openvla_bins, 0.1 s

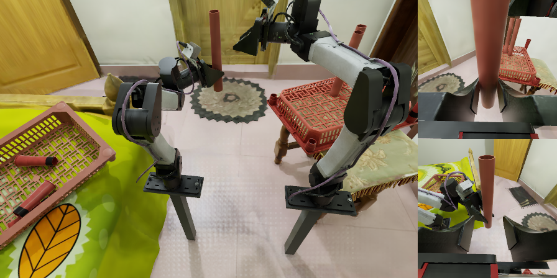R 102 -315 730, -93 -22 31, 37 -68 63, 64. L 34 -254 838, 85 -51 16, 49 60 -63, 35. Camera 720, -7 -68 -73

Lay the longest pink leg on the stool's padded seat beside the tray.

128 128 128 128 128 128 190 128 128 128 128 128 128 0
